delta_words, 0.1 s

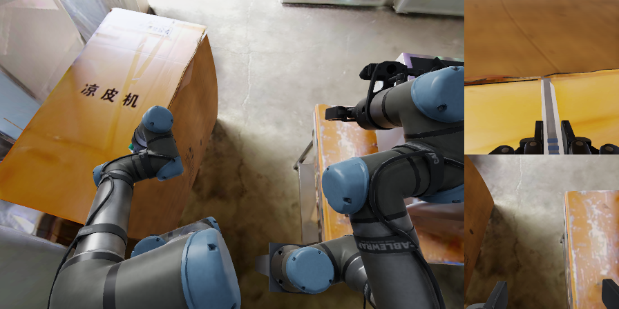R 315 531 346, 5 88 46, 100 -1 -8, 88. L -340 804 365, -49 87 6, -26 -9 -96, 20. Camera 1052, 1 91 41, 100 -2 0

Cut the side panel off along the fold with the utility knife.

L left 14 up 1 near 48 tipnear 2 tipleft 1 close 20
